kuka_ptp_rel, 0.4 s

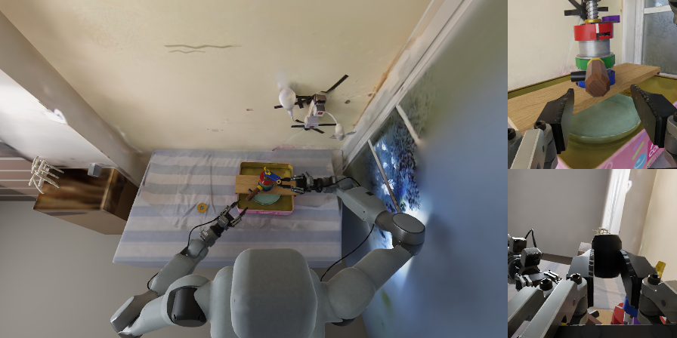R joints 6 35 -72 75 91 46 -70, 455 -73 273, 1 99 15, 99 -4 16, 23. L joints 81 -42 -3 -103 -32 -30 14, 399 96 127, 72 -70 1, -70 -72 0, 48. Camera 36 25 1293, 43 1 -90, 0 -100 -1

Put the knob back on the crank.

R: PTP_REL {A1 -18.18, A2 6.55, A3 17.83, A4 -6.09, A5 6.91, A6 0.02, A7 -1.05}
R: GRIP(10.1)
L: PTP_REL {A1 0.42, A2 -2.04, A3 -1.68, A4 0.32, A5 1.19, A6 1.46, A7 1.23}
